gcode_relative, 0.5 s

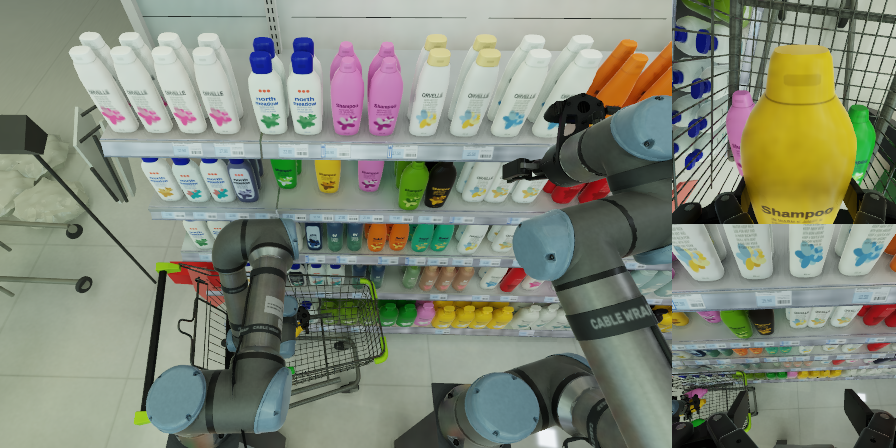R 376 -369 422, 49 -1 -87, -3 -100 0, 88. L 358 244 -522, 0 20 -98, -95 -30 -6, 77. Camera -124 -7 1001, 55 2 -83, 3 -100 -1

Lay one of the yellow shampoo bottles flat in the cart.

T2 G91 G1 X-1.8 Y2.5 Z-6.7 A0.2 B0.4 C-0.4 S37.6
